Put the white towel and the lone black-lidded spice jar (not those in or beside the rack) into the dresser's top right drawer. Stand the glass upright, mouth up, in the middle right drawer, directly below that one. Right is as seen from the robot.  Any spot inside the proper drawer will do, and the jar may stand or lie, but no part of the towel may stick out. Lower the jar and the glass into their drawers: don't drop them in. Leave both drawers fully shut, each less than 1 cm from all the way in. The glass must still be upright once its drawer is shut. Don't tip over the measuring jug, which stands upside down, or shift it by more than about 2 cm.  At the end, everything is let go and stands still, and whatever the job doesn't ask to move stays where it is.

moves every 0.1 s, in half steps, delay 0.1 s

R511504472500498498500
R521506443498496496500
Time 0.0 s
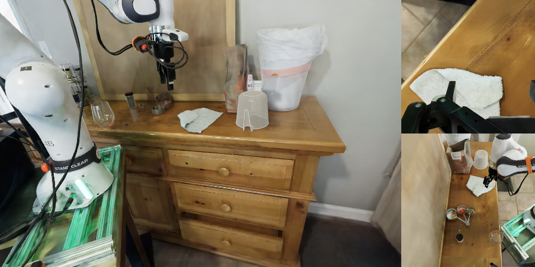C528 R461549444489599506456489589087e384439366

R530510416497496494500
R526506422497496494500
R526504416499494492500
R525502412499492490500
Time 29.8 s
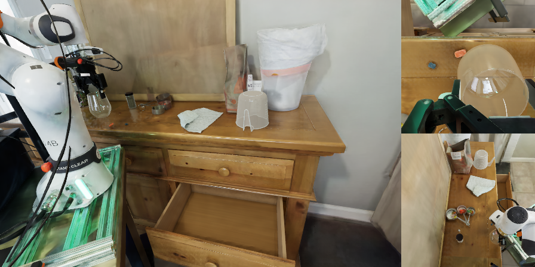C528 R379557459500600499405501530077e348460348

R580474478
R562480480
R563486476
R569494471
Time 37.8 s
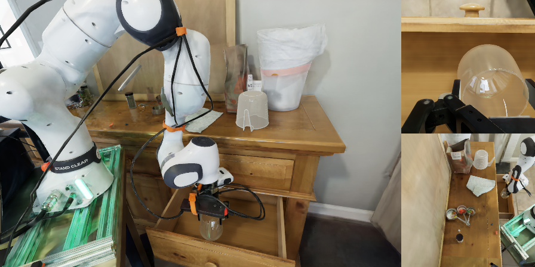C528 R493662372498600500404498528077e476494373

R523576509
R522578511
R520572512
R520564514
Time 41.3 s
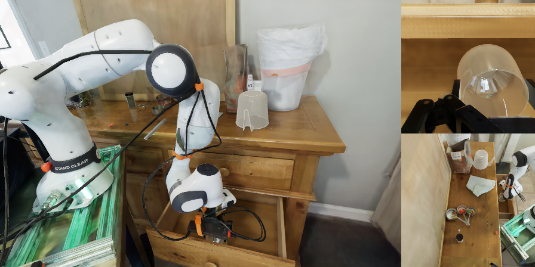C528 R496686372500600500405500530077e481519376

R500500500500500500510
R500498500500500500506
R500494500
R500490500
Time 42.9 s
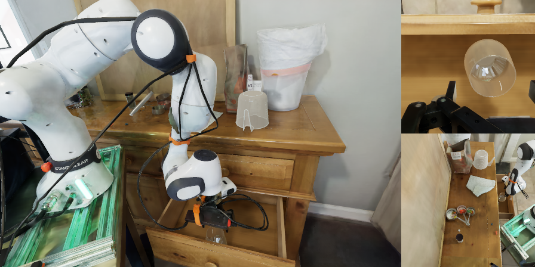C528 R497665369503600503405502530087e477499368

R465422416516498500489
R466454420514498500491
R470476421512496500488
R474490419512496500488
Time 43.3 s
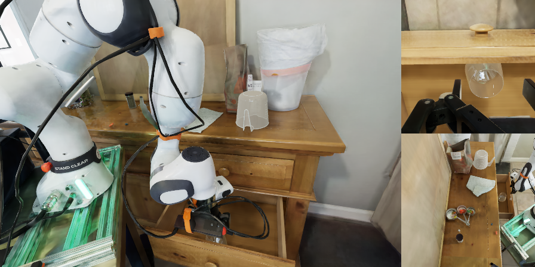C528 R492655356505599510405501531075e471489349

R475496416510496499488
R486498437508496499500
R488512435510496499489
R490524433512496498489
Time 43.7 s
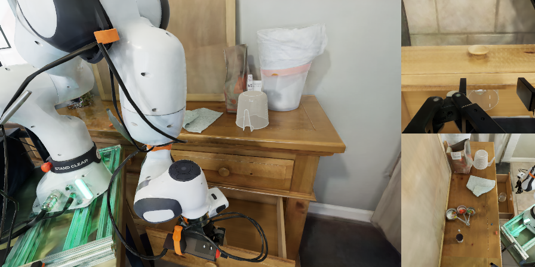C528 R488654346505599514405501531061e464489333

R497528442510496499491
R499558448514498496488
R501584464515496494488
R505590479515496494489
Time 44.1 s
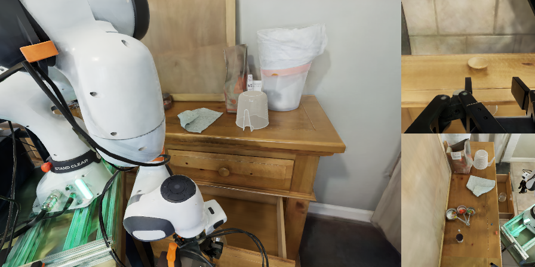C528 R486657338506598519405500531045e457493321

R509604491515498494484
R512614500515498494489
R517620504517498494491
R516596502513498494500
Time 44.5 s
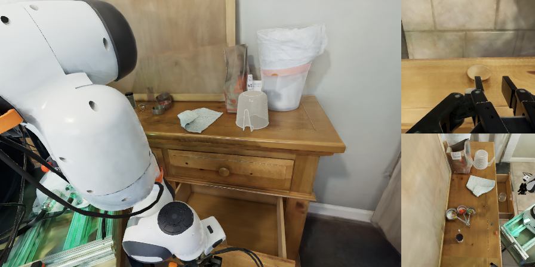C528 R486669338508596527405499530028e452505311

R516600500513498494489
R514604498513498492489
R514614498513498492491
R512594498511500493500
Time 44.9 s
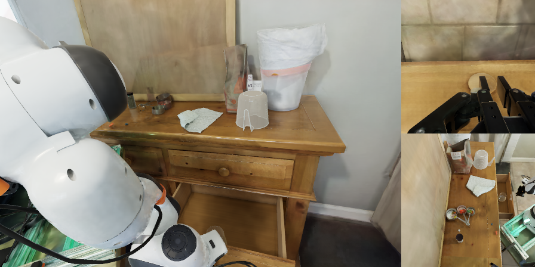C528 R487680339509594533405499530017e446519305

R514570512509500495500
R517546526507500495500
R522528544506498497500
R525520553506496497500
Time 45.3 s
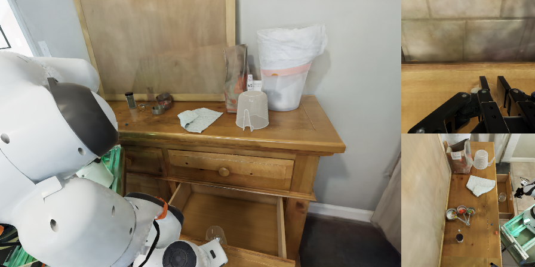C528 R488687343512592537405500531017e443528303

R526518565
R530518581504498498500
R527518573
R529520585
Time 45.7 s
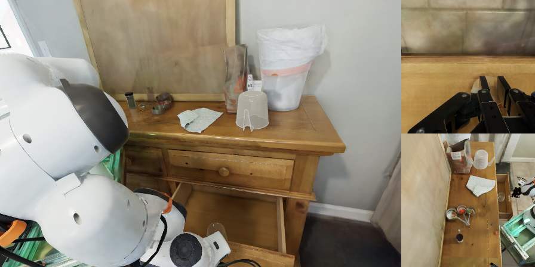C528 R492687350511592539404500528017e447529306

R530520591506504497500
R527520585504504499500
R528518591506506499500
R528518597506506499500
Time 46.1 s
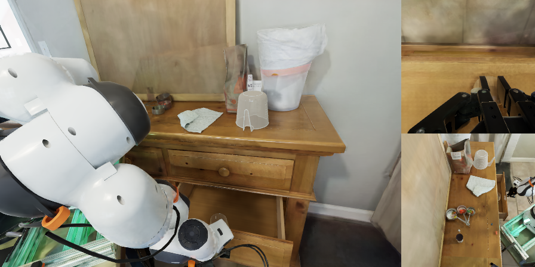C528 R495687362512591540404500528017e454531312

R525518590506506499500
R528518595506504499500
R531518599506504499500
R528518591504504499500
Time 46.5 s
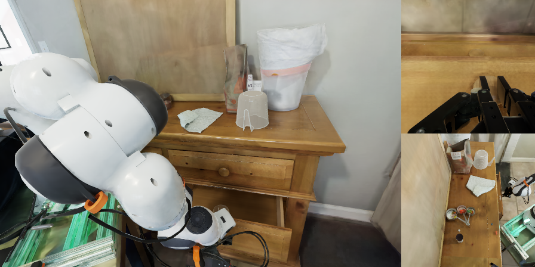C528 R499687373512590542404500528017e460532319

R530518597506504497500
R531518601506504497500
R528518591506504497500
R528518595506504499500
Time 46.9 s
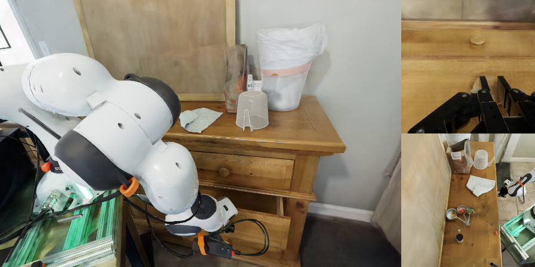C528 R502687384513589543404500528017e465533325

R530518597504506499500
R524518578504506499500
R524518576
R523518574
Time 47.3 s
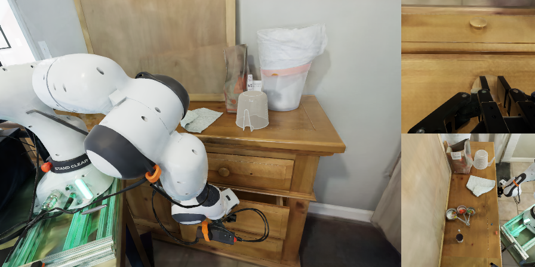C528 R506687397513589544404500528017e470535334

R519518556
R517518556
R517518552
R514518545
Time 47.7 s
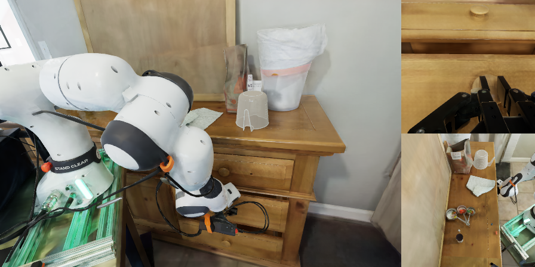C528 R508687403513589544404500528017e473535340

R513518543
R513518541
R513518539
R510518533
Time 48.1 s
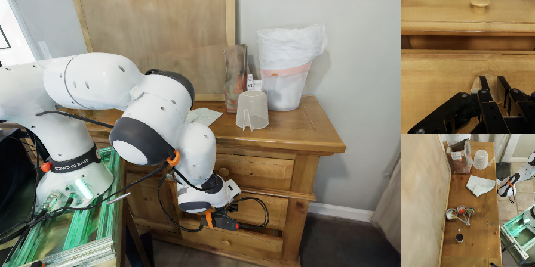C528 R510687407513589544404500528017e474536343

R507518521
R504518514
R503518508
R500518502
R500518502
R500518502
R500518502
R500518502
R502516502
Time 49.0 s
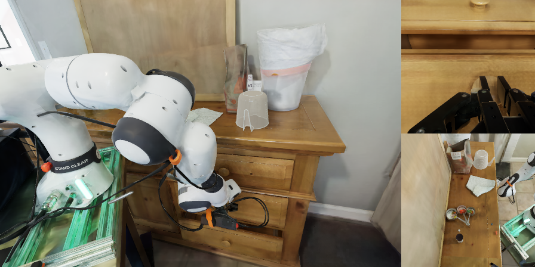C528 R509688408513589544404500529017e474537344

R502512502
R504506503
R504500503
R504496501
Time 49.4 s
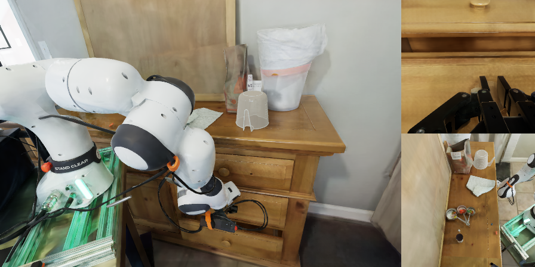C528 R509690408514588545405500530017e473539343

R502494502
R502494502
R502494502
R502494502
R502494502
R502494502
R502494502
R490472469504498499509
R480450434506498497509
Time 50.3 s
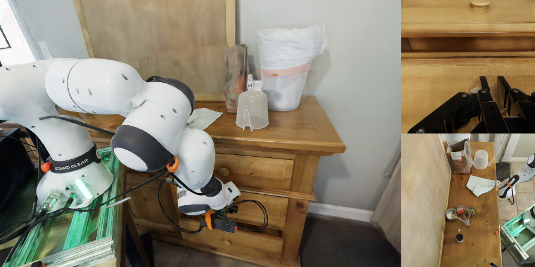C528 R510689408515588545405501530019e472538340

R475412427508500499515
R466386426508500501508
R465362448508498501515
R464346472508494501509
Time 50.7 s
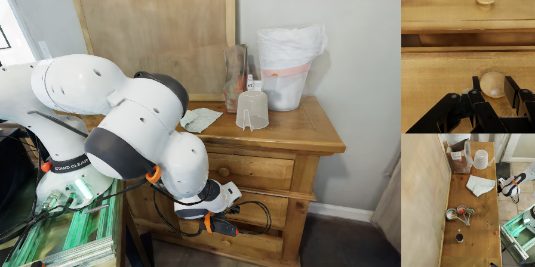C528 R511679400519585549405502532036e469533331

R464340486506492503515
R463340491506492503509
R460342489505492505516
R458344483505494505509
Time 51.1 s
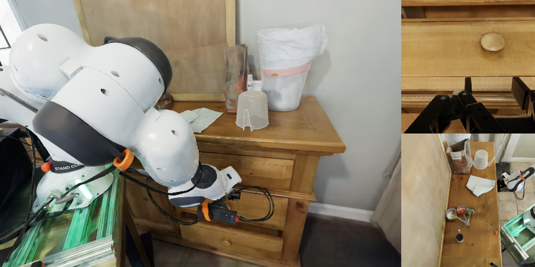C528 R512656401521581555405503532053e463517321

R457346479503494506516
R459348479503496506508
R461396477499496506506
R461444477497496506500
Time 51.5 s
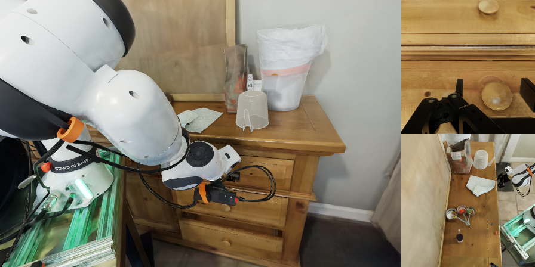C528 R511630401522577560405503531070e454500314

R465484478495496509500
R472502485495498507500
R480506486495498507500
R484506486495498505500
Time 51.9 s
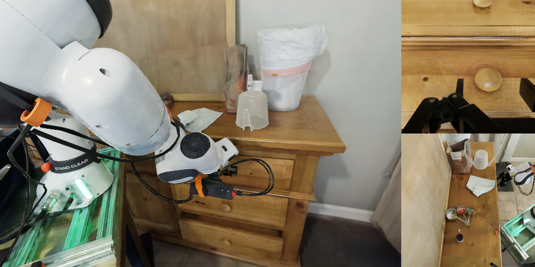C528 R508627401521577560405502530069e450495312

R488506483495500505500
R492506483
R494504487
R495504493
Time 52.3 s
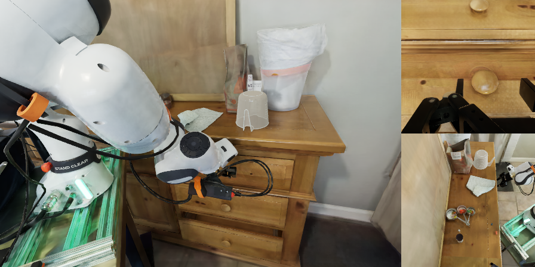C528 R507627399519579559405501530069e450494312

hold
hold
hold
R502502504
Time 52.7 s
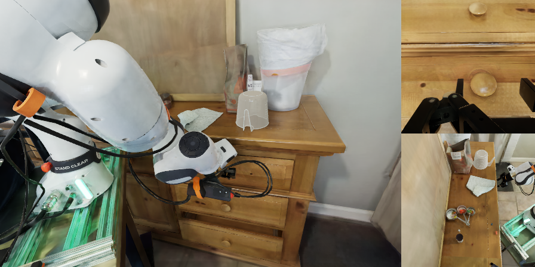C528 R506628398519579558405500530069e450493313

R502502504
R502502504
R504500501
R504500501
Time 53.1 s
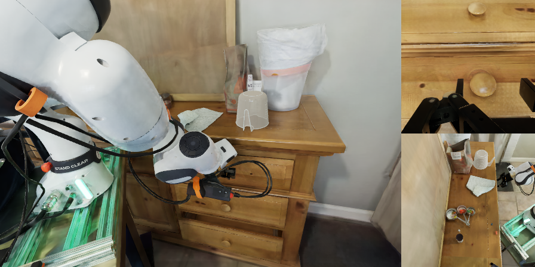C528 R506628399518579559405500530069e450493313

R504500499
R504500499
R510512519
R517526540
R524536560
R527544573
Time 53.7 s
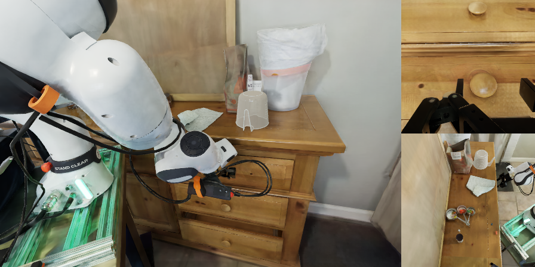C528 R507629402518580558404500530069e454494317

R530550579
R530554579
R521544556506504501500
R514532532506504501500
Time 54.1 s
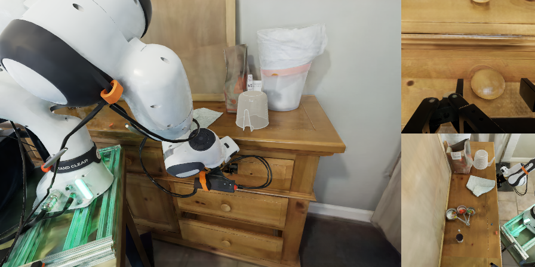C528 R511634413518580557404501528069e463497326

R508522513506506501500
R504516501506506501500
R500512502506506501460
R499510506506504501460
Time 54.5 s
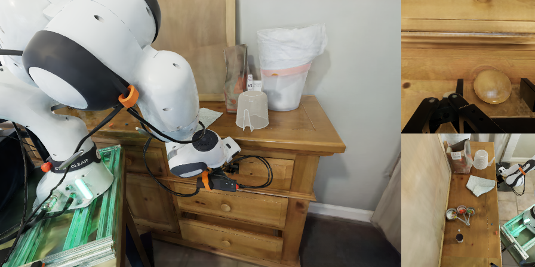C528 R512636413518580557404501528068e465499328

R499508506506504501460
R501506506504502499460
R501502504504502499460
R501500504502500500460
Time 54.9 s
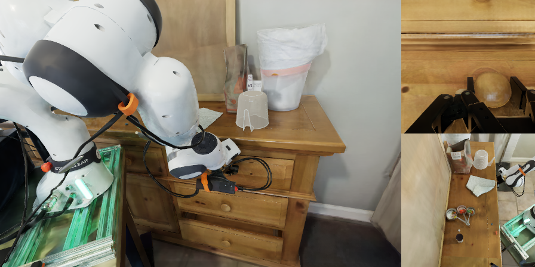C528 R512637414518579558404500530047e465501327

R501500504502500500460
R501502504502500500460
R501502504
R501502504
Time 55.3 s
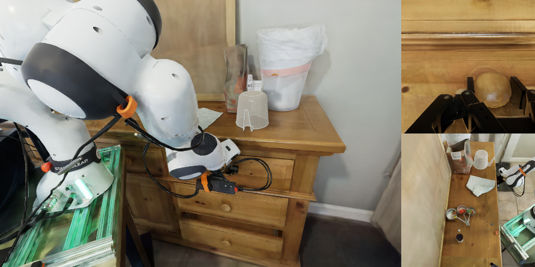C528 R512637414519579559405501530047e465502326

R501502504
R501502504
R494502483
R487502459
R477502430
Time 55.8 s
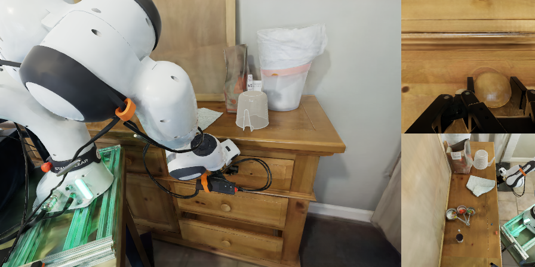C528 R512637414519578560405501530047e463503324

R470502403
R467502395
R463502380494500503490
R460502374492498503490
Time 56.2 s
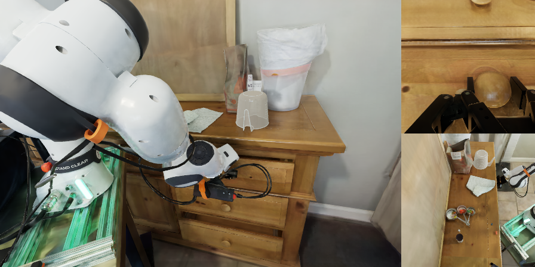C528 R509637406520576561405501530047e456505315

R460502378492498503490
R460502374492498503490
R460502372492498503490
R460502376492498503490
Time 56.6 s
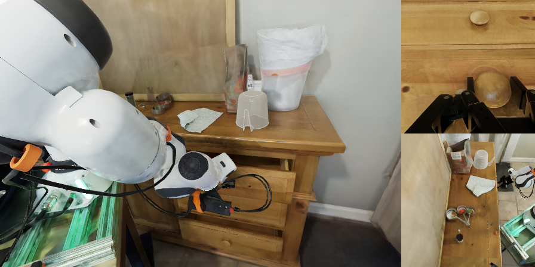C528 R505637394520576561405501530047e446505306

R460502374492498503490
R460502374492498503490
R466502391492498503490
R469502399492498503490
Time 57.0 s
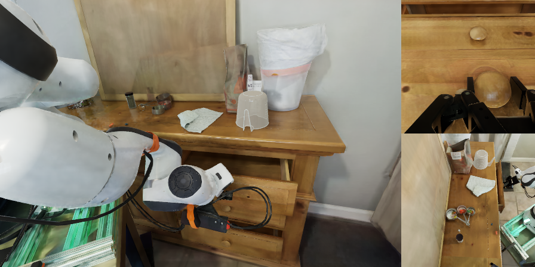C528 R501637380520576561405501531047e432505298

R470502409492498503490
R476502424492498503490
R477502428492498503490
R479502432492498503490
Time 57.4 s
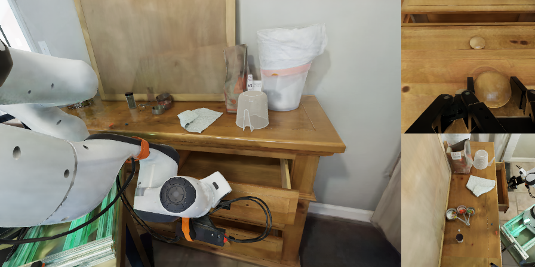C528 R499637373520576561405501531047e423505294

R480502438492498503490
R486502453492498503490
R490502465492498503490
R493502477492498503490
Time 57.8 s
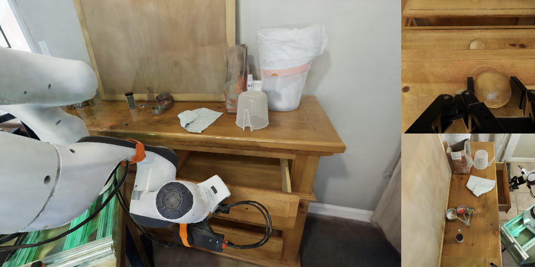C528 R498637370520576561405501531047e421505294

R494502483492498503490
R497502488492498503490
R497502490492498503490
R497502490492498503490
R497502490492498503490
R497502490492498503490
R497502490492498503490
R497502490492498503490
R497502490492498503490
R497502490492498503490
R497502490492498503490
R497502490492498503490
R497502490492498503490
R497502490492498503490
R497502490492498503490
R497502490492498503490
R499502496492498503490
R500500500492498503490
R500500500492498503523
R500500500492498503523
R500500500492498503523
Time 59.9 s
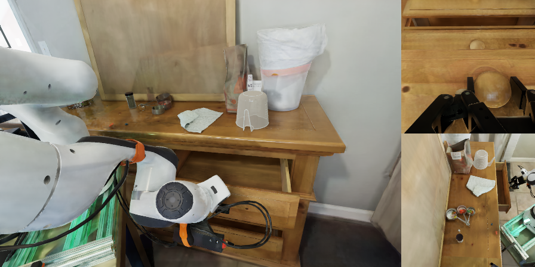C528 R498637370521576561405501531053e421505294

R496502499492496503516
R491502495493496505508
R489498489493496505500
R488496487494498503500
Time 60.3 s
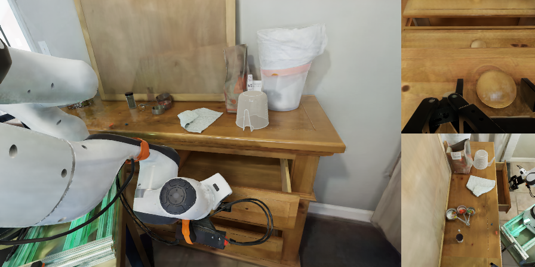C528 R499638371519578560405501530069e424504295

R491496489
R490496497
R490496503
R493498507
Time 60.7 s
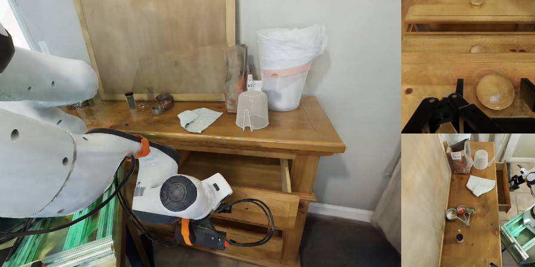C528 R498637369518579558405501530069e425501296

R497498506
R497466490500504502500
R495432474496508502500
R492418471489518507500
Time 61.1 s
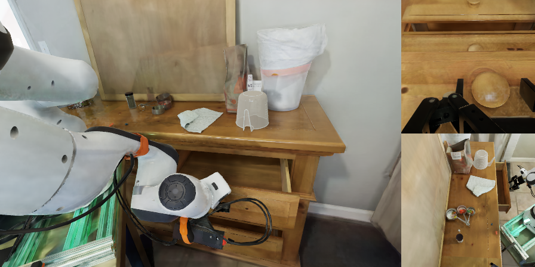C528 R498635369519579558405500531069e425497297

R489418473482526514500
R486430484476532519500
R489440491472534522500
R491448495469536522500
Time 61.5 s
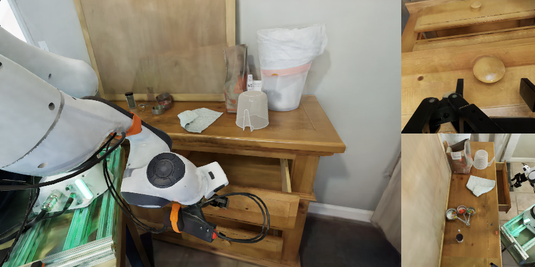C528 R496625367522584549411496546069e428483306

R493452493465538525500
R495454491465540523500
R497452488465540523500
R497450490465540523500
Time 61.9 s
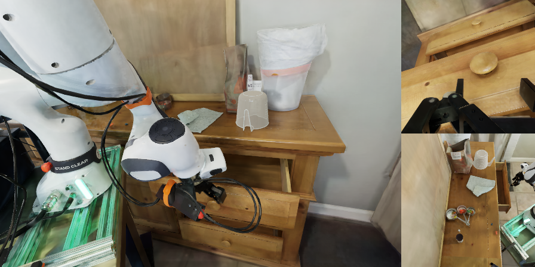C528 R496621367519592534421493562069e438467323

R495450491467542522500
R492450497470542520500
R488450502472542522500
R485450508475544523495
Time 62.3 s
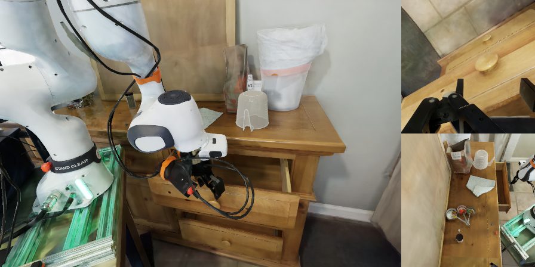C528 R496614366514598513439498580069e441453351

R483450512477544523495
R485446522480546521500
R481446527482546520500
R477446529484546520500
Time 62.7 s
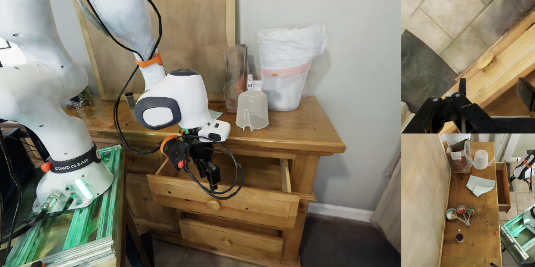C528 R495606369507600500460503592064e434446368

R477446527484546518500
R479442529486548516500
R482438531488548514500
R481432539491550511500
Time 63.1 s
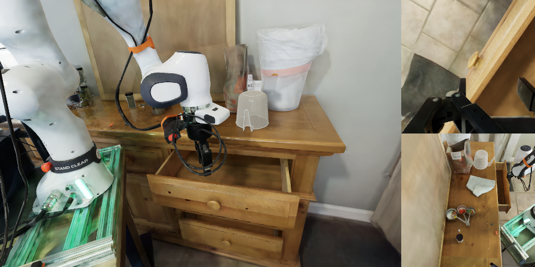C528 R493597376501600495484505599064e423442372

R480426547493552507500
R477422557495552505500
R476418564497554504500
R472420568499554504500
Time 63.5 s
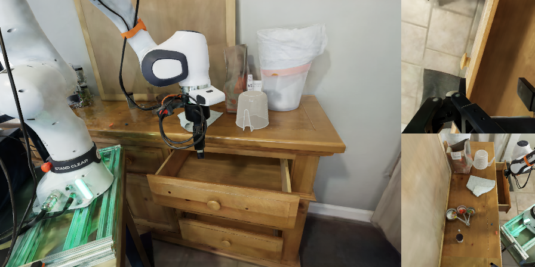C528 R491587384499600494508506600064e412439372

R473424570499554504500
R471432572499554504500
R471440576499554504500
R470452578499554504495
